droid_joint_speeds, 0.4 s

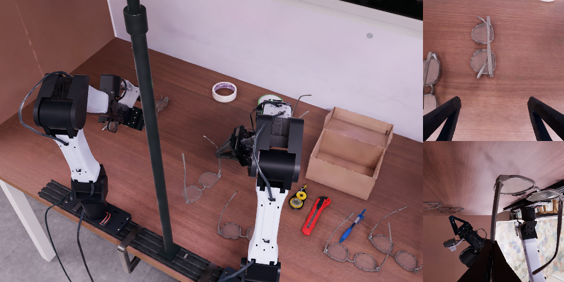R joints 21 110 78 -59 -55 93, 271 7 145, -31 76 -57, -94 -34 6, 3. L joints 24 84 33 1 16 15, 333 348 78, 69 0 -73, 4 -100 4, 76. Camera -430 -374 1021, 60 35 -72, 50 -87 0

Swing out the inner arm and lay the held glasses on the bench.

[0.01, 0.07, -0.08, 0.14, 0.00, 0.02, 1.00, 0.00, 0.11, 0.00, 0.09, -0.05, -0.01, 0.19]
